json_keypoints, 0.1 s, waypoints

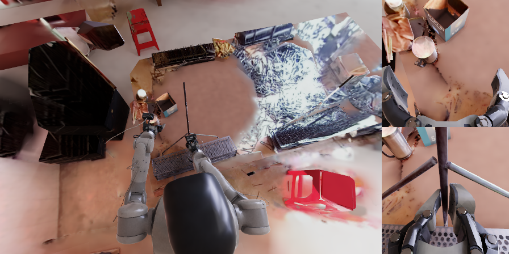R 475 13 166, 86 30 -41, 29 -95 -10, 10. L 556 234 274, 80 -12 -58, -14 -99 1, 126. Camera 75 -3 1349, 38 0 -93, -4 -100 -2
{"right": {"points": [371.5, -23.6, 215.6, 470.3, 26.8, 167.5, 478.8, -1.5, 164.4]}, "left": {"points": [459.4, 248.4, 343.8, 545.3, 161.3, 274.6, 566.0, 306.0, 272.6]}}

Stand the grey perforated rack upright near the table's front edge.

{"right": {"points": [360.6, -26.9, 216.6, 462.7, 18.8, 171.9, 468.4, -0.2, 169.9]}}
